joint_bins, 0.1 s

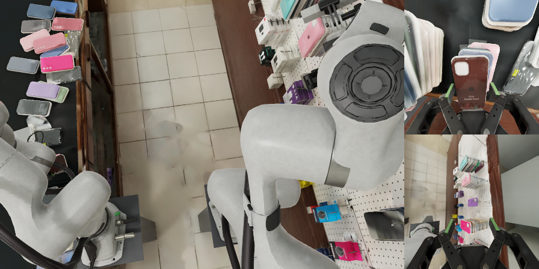R joints -9 -73 1 -126 -24 91 -26, 179 -388 961, 48 -50 -72, 2 -81 58, 91. L joints 44 60 -4 -130 -21 190 -41, 296 534 58, 0 -1 -100, 96 28 -1, 90. Camera -83 -30 1423, 31 -12 -94, -15 -99 8

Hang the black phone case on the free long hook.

128 128 128 128 128 128 128 255 128 128 128 128 128 128 128 254
